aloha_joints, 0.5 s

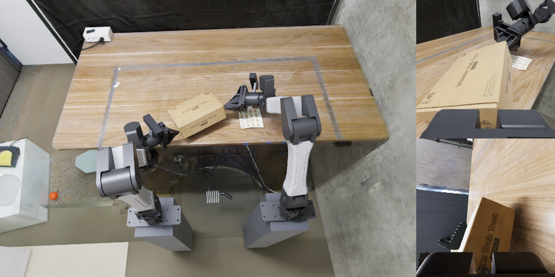R joints 5 124 72 14 -64 46, 426 -42 82, 26 93 -26, 9 -29 -95, 0. L joints 10 89 21 41 61 24, 321 166 63, 59 -78 -21, -80 -60 -1, 0. Camera -181 31 952, 47 0 -88, -4 -100 -2
[0.178, 1.552, 0.373, 0.724, 1.061, 0.421, 0.00, 0.092, 2.166, 1.263, 0.253, -1.120, 0.799, 0.00]

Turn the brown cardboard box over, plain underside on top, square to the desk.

[0.241, 1.495, 0.575, 0.575, 1.420, 0.563, 0.00, 0.127, 1.666, 0.739, 0.570, -0.971, 1.064, 0.00]
